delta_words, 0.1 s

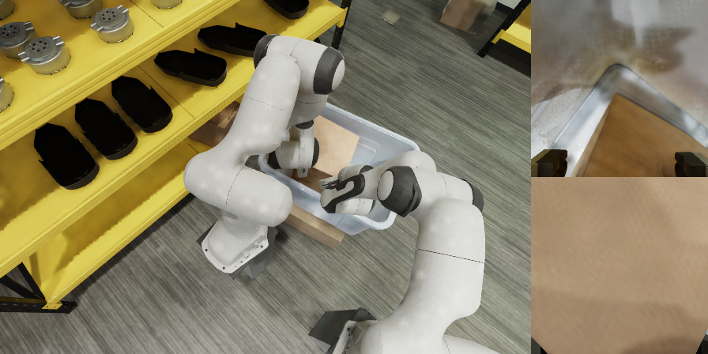R 308 1140 524, -11 92 38, 95 -1 30, 76. L 140 1117 600, 4 100 1, -10 -1 99, 74. Camera 1377, 0 91 42, 100 0 0

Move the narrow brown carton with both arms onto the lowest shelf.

R left 3 up 1 away 3 tipaway 0 open 1 L right 9 up 1 tipright 1 open 1
